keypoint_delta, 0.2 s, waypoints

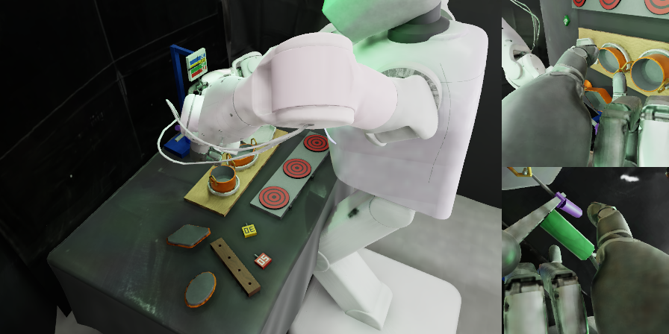R -163 676 1002, -36 50 -79, 91 -1 -42, 55, tips -51 -64 201, -48 -131 200, -24 -79 95, -4 -82 90, 15 -87 80. L -55 636 766, 64 67 36, -75 66 10, 32, tips -47 76 196, -45 117 196, -25 78 98, -4 80 93, 15 85 83. Camera 870, -1 68 73, 100 2 0

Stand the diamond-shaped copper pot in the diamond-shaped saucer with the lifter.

R500500500496501502504501498t500500500i500500500 L500500500496503501503497500t500500500i500500500m500500500r500500500
